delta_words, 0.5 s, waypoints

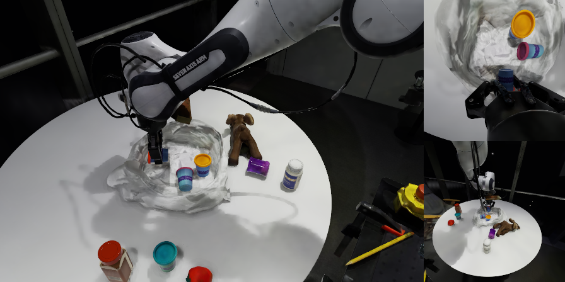R -155 548 568, 1 100 -1, 11 -1 -99, 43. Camera 608, 0 65 76, 100 0 0

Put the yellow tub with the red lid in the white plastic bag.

R left 3 down 33 away 3 tipaway 0 open 13
